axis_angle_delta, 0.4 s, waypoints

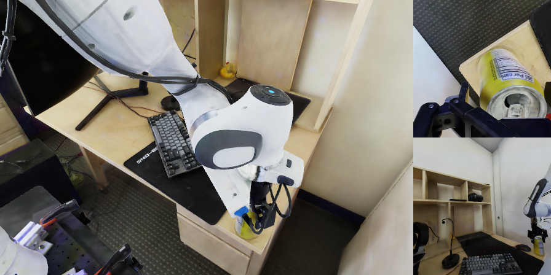R 433 -353 86, 1 0 -100, 53 85 0, 88. Camera 88 -469 629, 62 45 -64, 58 -81 0

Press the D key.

position: 1.1 5.0 10.5; rotation: 0.52 0.85 0.04 3.3
